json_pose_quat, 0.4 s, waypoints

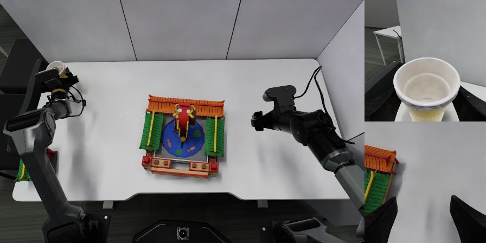R 322 -248 203, 52 9 -85, 17 -98 1, 71. L 580 518 71, 90 35 -25, 36 -93 0, 67. Camera 2 -5 852, 42 2 -91, 1 -100 -2
{"right": {"position": [0.322, -0.248, 0.203], "rotation": [0.021, -0.958, -0.085, -0.273], "gripper": 0.071}, "left": {"position": [0.580, 0.518, 0.071], "rotation": [0.111, -0.778, -0.148, -0.600], "gripper": 0.067}}

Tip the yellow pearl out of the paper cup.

{"right": {"position": [0.322, -0.247, 0.203], "rotation": [0.022, -0.958, -0.084, -0.273], "gripper": 0.072}, "left": {"position": [0.581, 0.518, 0.072], "rotation": [0.112, -0.775, -0.148, -0.604], "gripper": 0.064}}
